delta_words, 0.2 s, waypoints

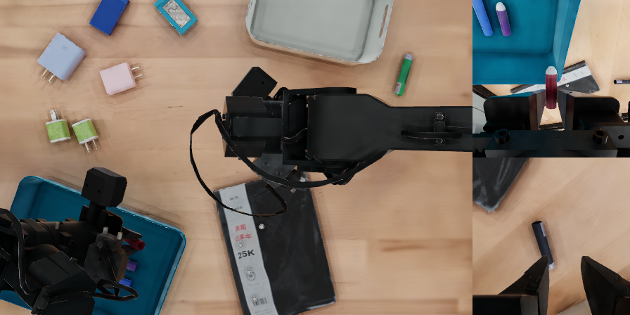R 79 775 12, -10 99 3, -77 -10 63, 25. L -132 731 -143, 58 81 -12, 28 -6 96, 13. Camera 858, 1 100 -4, 100 -1 0

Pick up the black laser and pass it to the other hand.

R right 16 down 23 away 13 ccw 8 tipright 4 open 1 L left 5 down 11 near 12 tipaway 2 cw 1 tipleft 9 close 13
